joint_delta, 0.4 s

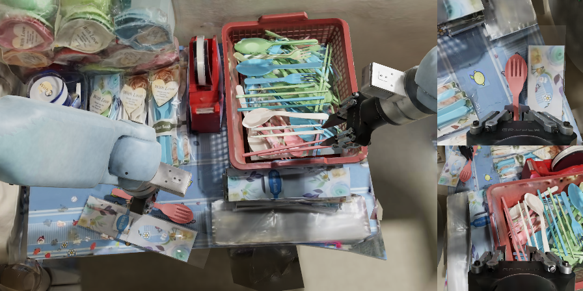R joints 10 28 -61 91 32 -25 -47, 467 -223 149, 10 41 -91, 97 -22 0, 33. L joints -37 -75 118 -92 -49 25 22, 394 110 29, 0 0 -100, -92 39 0, 11. Camera 124 -2 1078, 34 -3 -94, -7 -100 0

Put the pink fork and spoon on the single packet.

R527586467382414664387489 L464561529387516523446489
